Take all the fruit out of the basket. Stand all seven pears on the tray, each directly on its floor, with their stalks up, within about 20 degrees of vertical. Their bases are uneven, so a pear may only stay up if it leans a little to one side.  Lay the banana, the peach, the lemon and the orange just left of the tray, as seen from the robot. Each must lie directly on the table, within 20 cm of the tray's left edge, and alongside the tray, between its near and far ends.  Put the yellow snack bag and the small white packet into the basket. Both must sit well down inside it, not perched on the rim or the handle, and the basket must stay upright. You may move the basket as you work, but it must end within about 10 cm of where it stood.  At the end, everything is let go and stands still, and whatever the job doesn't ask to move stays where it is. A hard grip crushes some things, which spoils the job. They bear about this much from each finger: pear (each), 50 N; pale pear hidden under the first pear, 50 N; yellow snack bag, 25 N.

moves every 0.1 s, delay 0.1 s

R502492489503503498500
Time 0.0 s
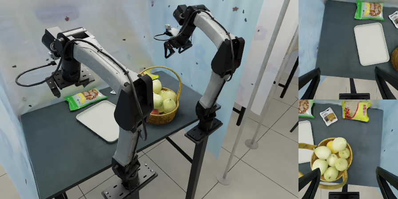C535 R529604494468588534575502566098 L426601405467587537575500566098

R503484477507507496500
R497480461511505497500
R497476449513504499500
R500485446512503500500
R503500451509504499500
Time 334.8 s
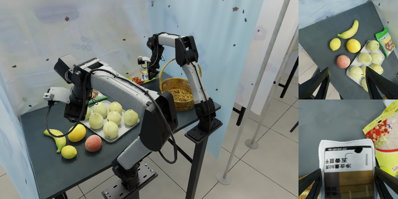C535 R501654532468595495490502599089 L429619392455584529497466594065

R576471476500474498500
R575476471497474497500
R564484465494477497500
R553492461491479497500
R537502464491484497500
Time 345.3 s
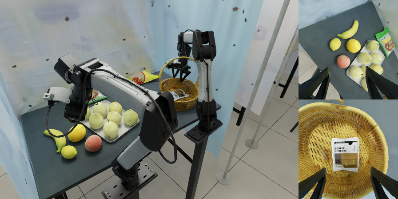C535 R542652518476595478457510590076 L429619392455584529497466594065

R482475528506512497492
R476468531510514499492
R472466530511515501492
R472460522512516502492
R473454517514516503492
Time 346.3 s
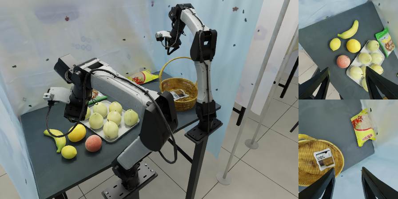C535 R524609525468592522483471594047 L429619392455584529497466594065

R497467450508518501500
R504491445502518499500
R508506445499518498500
R511520448497519497500
R511527450496519497500
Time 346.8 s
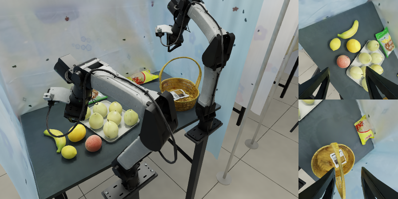C535 R524597496470590532494465594046 L429619392455584529497466594065

R511538458495519497500
R509545465494519497500
R507558480493520496500
R503565493494520495500
R500570506495520494500
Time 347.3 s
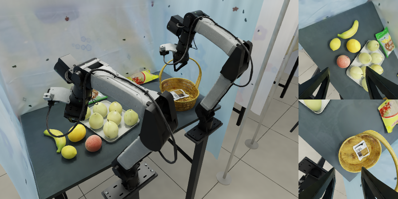C535 R532614471482596520505480598046 L429619392455584529497466594065

R496570513496519494500
R495562517499517496500
R494554518500515497500
R494544518502512498500
R494538518502510498500
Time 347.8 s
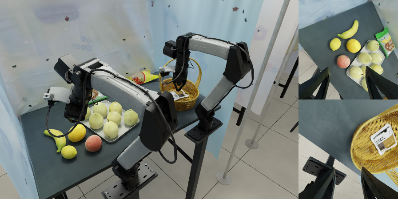C535 R536639467497600508519493598046 L429619392455584529497466594065

R495533518502509497500
R496529517502508497500
R496525515503507498500
R497523514503507498500
R497518514503506498500
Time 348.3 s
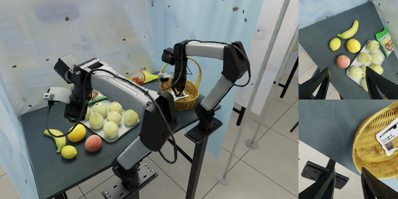C535 R536647467500600505525496597046 L429619392455584529497466594065

R497515515504505498500
R497513514504504498500
R497513514504504498500
R497513513504504498500
R497513513504504498500
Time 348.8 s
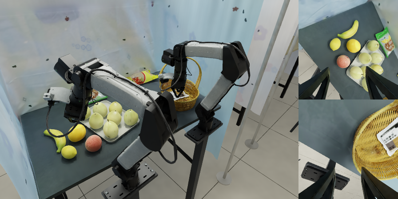C535 R536648468501600504526496596046 L429619392455584529497466594065

R497510512504503499500
R496505511504502500500
R497502508503501501500
R498501504
hold
